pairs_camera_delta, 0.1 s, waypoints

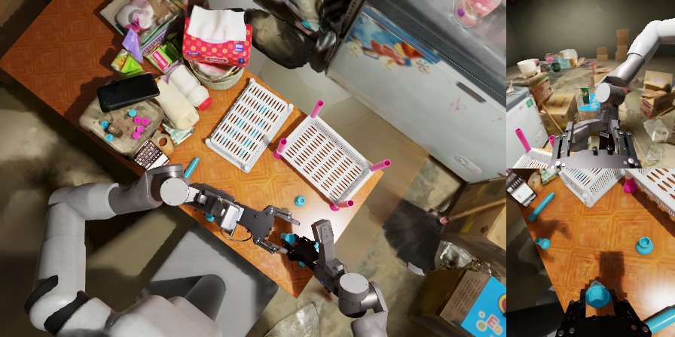R 110 211 1034, -50 -33 80, 86 -24 44, 35. L 76 148 775, 91 42 3, -42 91 -4, 59. Camera 1150, 0 -14 -99

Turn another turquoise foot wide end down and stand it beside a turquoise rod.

R: position x=+21 y=-27 z=-6 rotation rx=+6.7 ry=-13.7 rz=+7.6 grip=-7 | L: position x=+0 y=+0 z=+0 rotation rx=-0.1 ry=+0.2 rz=+0.3 grip=+1
